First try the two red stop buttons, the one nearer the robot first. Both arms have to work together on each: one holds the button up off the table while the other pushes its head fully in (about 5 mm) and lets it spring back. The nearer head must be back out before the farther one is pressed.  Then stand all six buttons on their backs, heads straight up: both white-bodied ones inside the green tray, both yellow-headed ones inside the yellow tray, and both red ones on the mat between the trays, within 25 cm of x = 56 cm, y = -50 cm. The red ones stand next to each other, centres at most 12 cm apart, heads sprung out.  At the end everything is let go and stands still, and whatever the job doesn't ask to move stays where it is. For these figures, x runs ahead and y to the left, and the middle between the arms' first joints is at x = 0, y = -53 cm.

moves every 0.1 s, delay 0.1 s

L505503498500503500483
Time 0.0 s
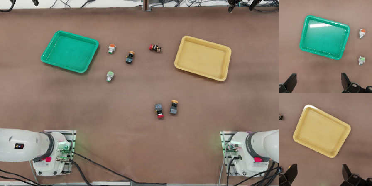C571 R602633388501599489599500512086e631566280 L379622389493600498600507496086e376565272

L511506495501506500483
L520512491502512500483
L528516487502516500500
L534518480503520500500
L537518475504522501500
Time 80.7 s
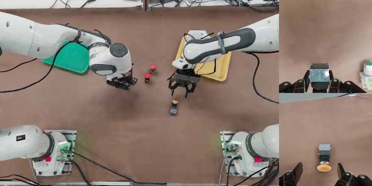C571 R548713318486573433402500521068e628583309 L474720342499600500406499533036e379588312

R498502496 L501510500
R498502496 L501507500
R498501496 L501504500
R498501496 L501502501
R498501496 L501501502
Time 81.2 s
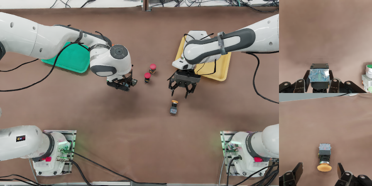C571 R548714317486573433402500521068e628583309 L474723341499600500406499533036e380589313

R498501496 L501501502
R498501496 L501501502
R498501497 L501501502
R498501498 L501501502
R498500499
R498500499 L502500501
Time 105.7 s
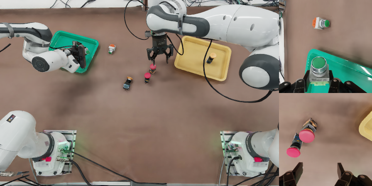C571 R523699361511586451598498517068e594605313 L407709394522571567499569427036e330589295

R447498480497515502500 L485494520500482478490
R447498481497516502500 L485493520500482478490
R448498481497515502500 L485493520499482478490
R450498482496515502500 L485492520499482478490
R453499482496514502500 L485491520499482478490e464542488
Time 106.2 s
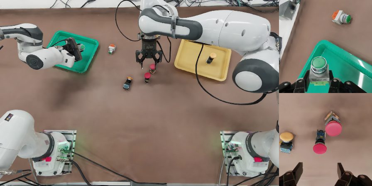C571 R505699355500585448600499498068e590608312 L399710400523568569532562428036e318601293

R455500483496513502500 L486491520499482478490e466543487
R459501485496512502500 L485491520499482478490
R461501485496511502500 L485491520498481477490
R464502486496510502500 L485491519498482477490
R465502487497509502500 L485491519498482478490
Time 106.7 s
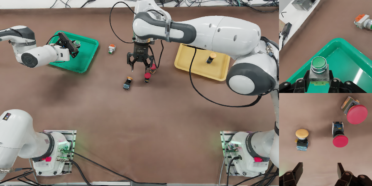C571 R491700349490583445598500481068e586613311 L391710407525565572563545437036e307615290

R468503487497508501500 L486491518498483479490
R469504488497507501500 L487490517498484480490
R471505488497507501500 L489490516498485481490
R472506489497506502500 L490491515498486482490
R475507490497506502500 L491491514498488483490
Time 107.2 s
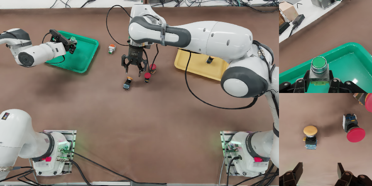C571 R483703346485582445596499473068e584617311 L385712413526562574582527449036e302627287

R477507490497505502500 L491492513498488484490
R478510491497505501500 L490494513498488483490e491532490
R479512491497505501500 L490497512498488483490
R481516491498504501500 L490501512498489483490
R483518492498503502500 L492503510498490485490
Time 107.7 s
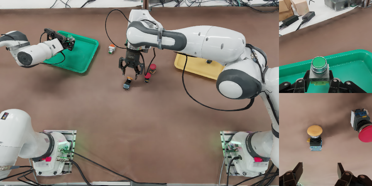C571 R479707345482581444595499468068e582621311 L381714417526560576590513459036e300636286

R486513493 L495501507499493488490
R488510494 L498501505500495491490
R490507495 L500500503501497493490e500504501
R490505495 L500499502501497495490e501498502
R490504494 L499497502501498497490
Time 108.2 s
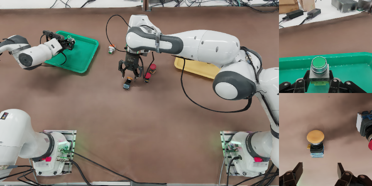C571 R478714345481580444594499466068e581625311 L379719418528559576594500465036e299645285

R490502494 L501496503
R490501494 L503496504
R490500494 L503498504
R490499494 L504497504
R490498494 L504494504
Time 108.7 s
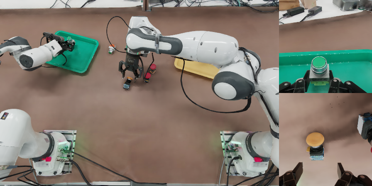C571 R478716345481580444594498466068e580626311 L378722418528559576594500466036e299645285

R490498494 L504491504503499499490
R492498495 L503490504503499499490
R495499497 L503489504e502493504
R497500499 L503489504e502492504
L503489504
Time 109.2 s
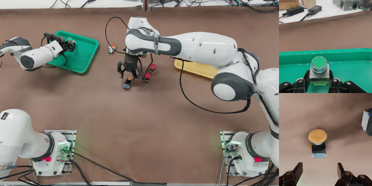C571 R476715343480580443594499466068e580626311 L379723418527559576594500466036e299646285

L503490504
L503490504
L502489503
L502489503
L502489503
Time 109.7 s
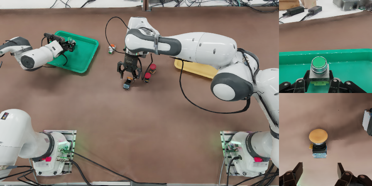C571 R475715343479580443594500465068e580627311 L379723418527559576594500466036e299646285

L502489503
L502489503
L502490503
L501491503
L500493502
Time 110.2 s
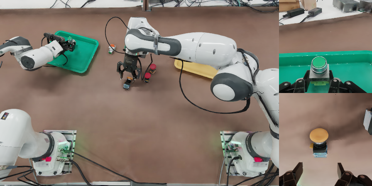C571 R475715343479580443594500466068e580627311 L379722419528558577594499466036e299646286

L499495501
L498495501
L498496500
L498497500
L498498499
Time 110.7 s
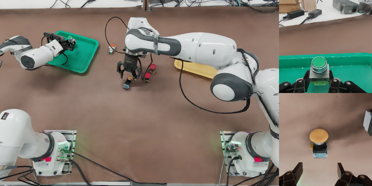C571 R475715343479580443594500466068e580627311 L380721419528557577594499466036e299646286

L498498499
L498498499
L498498499
L498498499
R500502499 L498501499
R499505499 L498504499
R498510498 L499508499
R498513498 L499512499
R497515498 L499516499
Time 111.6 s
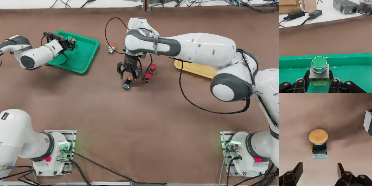C571 R475716343480580443594500466068e579627311 L380721420528557578594500466036e299645286

R496516498 L499519499
R495516499 L500518499
R495516498 L501517499
R495515498 L502515500e502510503
R496514498 L503513500e502511503
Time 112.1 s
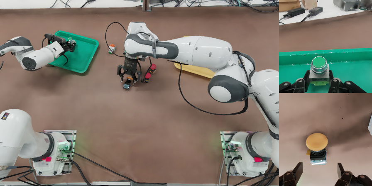C571 R475722341480579442594499466068e578630311 L378724419526558577594502467036e300646287

R496511499 L504511500
R497510500e497509499 L504509500
R497509500 L504508500
R496509500 L503507499
R496510499 L503507499
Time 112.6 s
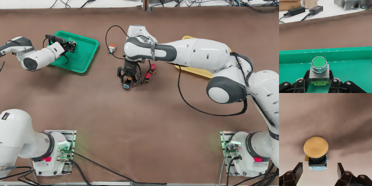C571 R474726340480579442594499466068e578632310 L378726419526558578594502467036e300646288

R496510499 L504507499
R496508500 L504507499
R497505501 L504507499
R497503502 L504507499
R497502502 L504507499
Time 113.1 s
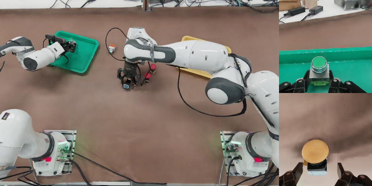C571 R474728339480579442594499466068e577633310 L379726419526558577594502467036e300646288

R497501502 L503507499
R497502502 L503505500
R498502502 L503503501
R498502501 L503502501
R498502501 L503502501
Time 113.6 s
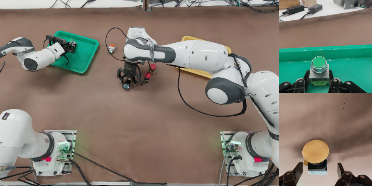C571 R474728339480580443594499466068e577633310 L379727419527558577594501466036e300646288

R498502501e499505500 L503501501
R498502501 L502501501
R498502501 L502501501
R498502501 L502501501
R498502501 L502501501
R498502501 L502501501
L502501501
L502501500
L502501500
hold
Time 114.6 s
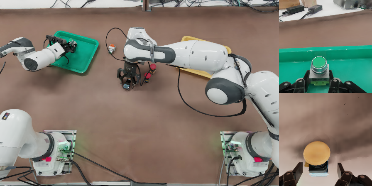C571 R473729340480580443594500466068e577634310 L379727419527558577594500467036e300647288

hold
hold
hold
hold
R500499499500499500460 L500501499500500500532
R500499499500499500460 L500501499500500500532
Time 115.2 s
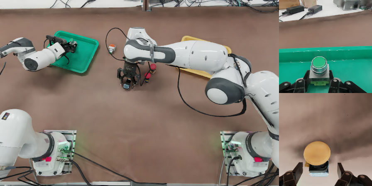C571 R473729340480580443594500466067e577634310 L380727419528557577594499467036e300648288

R500499500500499500460 L499501499500500501532
R500500500500499500460 L499501499500500501525
R501500500500500499463 L497500500500500501512
R501500500500500499463 L496499500
R501500500500500499463 L495499500
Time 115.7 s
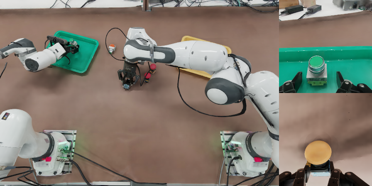C571 R473728340479580443594500466037e577634310 L381728419528557577594498467068e300649288

L494498500
L494498500
L494498500
L494498500
L495498500
R501493500 L494493498
R501487500 L493487496
R502474499 L492480493
R503464499 L492475489
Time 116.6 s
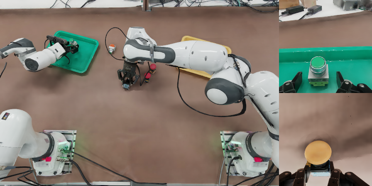C571 R472727340479580443594501466037e577633310 L380727420528556578594499467068e300649287

R505453499 L493470484
R508445499 L494468478
R514442500501500496490 L493466474497501502500
R520443502502501495490 L492465472496501503500
R531450505505501493490 L493464471496501504500
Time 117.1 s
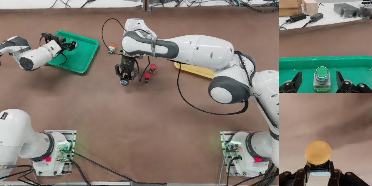C571 R471711341479580444594502467037e578625309 L378716419529554579594498467068e298645283

R541457508507502490490 L494465470496501504500e496446479
R551467511510502488490 L499467469495501504500e498447480
R558473513512503487490 L502470468495501504500
R562481514513503486490 L508476468494500504500
R563488515514504486490 L512480468494500504500
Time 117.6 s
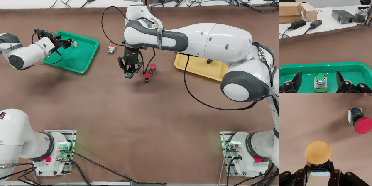C571 R482698347486588454594497465037e583611306 L379703413530553579594498466068e296637277

R563493515515504487490 L520490470494499504500
R563497515516505487490 L525498472494499504500
R563498515516505487490 L529505475493498504500
R563497515516505487490 L530507477493498503500
R563496515516505488490 L532508480494498503500
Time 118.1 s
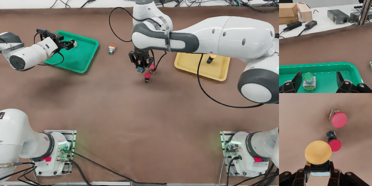C571 R497698355496595469592491461037e588598302 L387700408529555578594500465068e296633276

R563496515516505489490 L534507482495498502500
R564495514516505489490 L535507484495498502500
R564495514516505489490 L535506484496498502500
R564494513516504489490 L534506485497498502500
R563494513516504490490 L533505485497498502500
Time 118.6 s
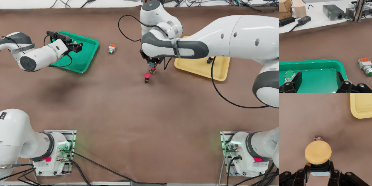C571 R514699363508599488589487456037e592589297 L399702404528559576594499466068e298633282

R563494513516504491490 L532505486498498502500
R563494512517505491490 L531504486
R563494512516505491490 L530504487498498501500
R563494511516504492490 L529504487
R562494510516504492490 L527504488
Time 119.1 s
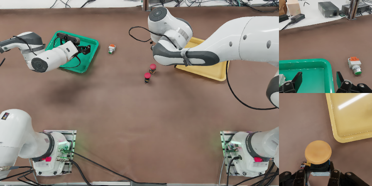C571 R531699372520598508585486449037e596583292 L411704401527561575594500466068e301633289

R562494510516504492490 L526504488
R562494509516504493490 L524504488
R561494509515504493490 L523503489498499500500
R560494508515504494490 L522503489
R560494508515503494490 L521503489
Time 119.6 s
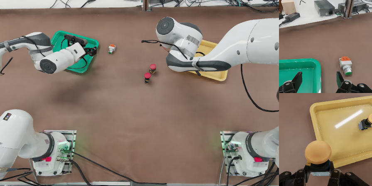C571 R550699382533590529581488443037e599579288 L420705399527562574594501466068e305633295

R558494507515503494490 L520503489
R557495505514503495490 L519503489
R553497503513503496490 L518503489
R551499502512502496490 L516503490
R547502500511502497490 L515503490498498500500
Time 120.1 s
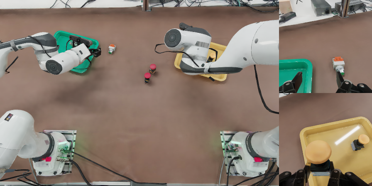C571 R567699390542579545579493439037e601577287 L426706397527562573594500466068e307634299

R544505499510502497490 L515503490
R540508498508502498490 L514503490
R537510497507501498490 L514504490
R533514497506501498490 L514504491
R531517497506501499490 L513505491
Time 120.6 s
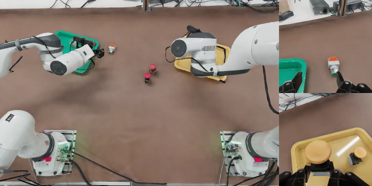C571 R578701393546571554578497437037e601577287 L431707396526563573594500466068e310634302

R527520497505501499490 L513505491
R524522496504501499490 L513506492e510493511
R521522495 L513507492e511493511
R518521495 L512508493
R516519494501501500490 L511510493
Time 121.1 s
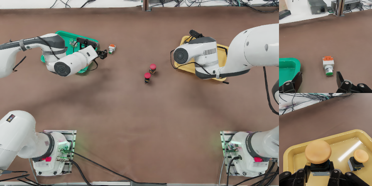C571 R582708395548567557577499436037e598580289 L435708395527563573594500466068e312635305

R515518495 L510511494499498501500
R514517495 L508513495
R512518496 L507514496
R511518497 L505515497
R511517497 L504515498
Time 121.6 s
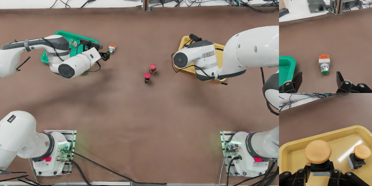C571 R584713394548566558577500436037e596582291 L438710393526564573594500466068e314635307

R511513497 L503512499e508493507
R511511497 L503511499e508492507
R511510497 L503509499
R511510497 L502509499
R511509497 L501508499
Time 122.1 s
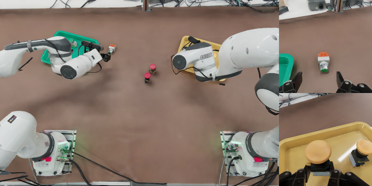C571 R583718394548566558577500436037e593585292 L438713393525564573594500467068e315636308

R511509497 L501506499
R511510497 L501505499
R511508497 L502504498
R512506497 L502504498
R512503497 L502504498
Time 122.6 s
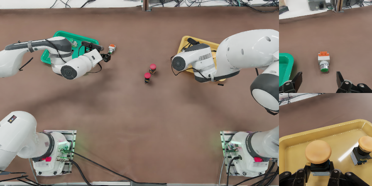C571 R583721394548566558577500436037e592587293 L438714393525564573594500467068e315636309

R512501497 L502504498
R512501496 L502504498
R512501496 L501504499
R512501496 L500503500
R512501496 L498501501
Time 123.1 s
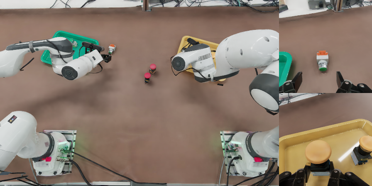C571 R583721395548566558577500436037e591587293 L439715393525564572595499468068e315636309

R512501496 L497500501
R511501495 L497499500
R509502493 L497499500
R505501493 L497499500
R503499494 L497499500
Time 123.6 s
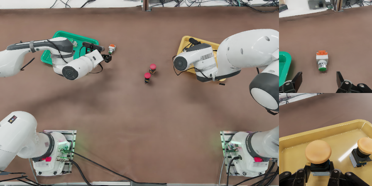C571 R586721395548566558577500436037e592587293 L439715393525564572595499468068e316636309

R502499495 L497499500
R502498495 L497499500
R502498495 L497499500
R502498495 L497499500
R502498495 L497499500
R502498495
R501498495
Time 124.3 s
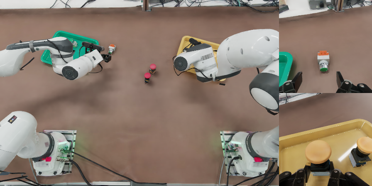C571 R586722395548566558577500436037e592587293 L438715393525564573595500468068e316635309

R501497496 L501500498
R500497497 L501501498
R500496498 L501501498
R500496498 L501501498
R500496498 L500501498
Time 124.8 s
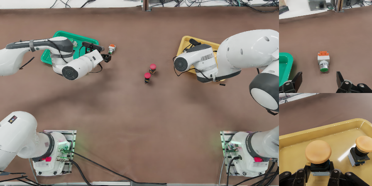C571 R586722394548566558577500436037e592587293 L438715393524564573595501468068e317633310

R500496498 L500501498
R500498498 L505504501499498499500
R500501498 L509506503499496499500
R500504498 L512510510499496500500
R500508498 L513513516499496500500e519508519
R500511499 L512514521499497500500e520508519
R500513500 L510515522499497500500
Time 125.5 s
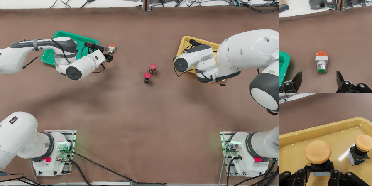C571 R586723393548566557577500436037e591587293 L441716395523564573595500470068e320633313

R500515501 L507515521
R500516502 L505514519
R499515503 L505514517e512507510
R499514504 L505515515e511507509
R498511505 L505515514
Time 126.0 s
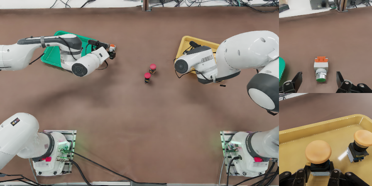C571 R587726392548567557577500436037e591588294 L444720402521564574596500472068e326634318

R497508506 L505515514
R497507506 L505515514
R497506507 L505515513
R497506507 L505516513e512507509
R497506507 L505517512e512507508
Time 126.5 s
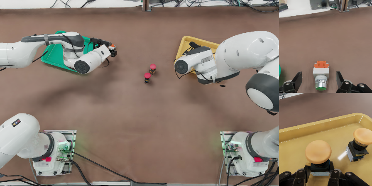C571 R587726392548567557577500436037e590589294 L445722407521563574596501472068e329634320

R497506507 L504516509
R497506507 L503515508
R497506506 L502514507
R498505505 L501515506
R499504503 L501514504
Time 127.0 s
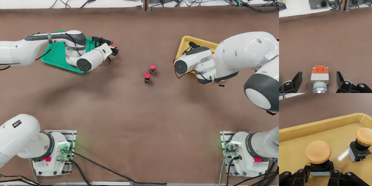C571 R587727393548566557577500436037e590590294 L446724411521563574596500472068e332635322

R499502502 L501515504e507504505
L502516504e508505505
L501515503
L500514501
L499512500
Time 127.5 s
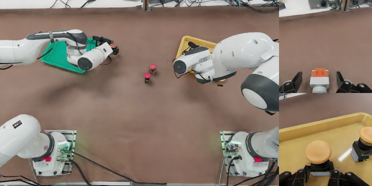C571 R586728394548566558577500436037e589591295 L447725413522563574596500472068e334635323

L498512498
L497512498
L497512497
L498512497
L498512497
L498512497
L498512497
L498512497
L498511498
L499508499
